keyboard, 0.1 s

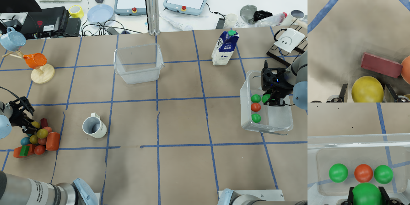R 452 679 311, 1 100 0, 20 -1 98, 40. L -638 777 237, 1 100 -1, 69 -1 -73, 58. Camera 795, -5 91 41, 100 5 0

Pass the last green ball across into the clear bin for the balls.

R> x32 L> x4
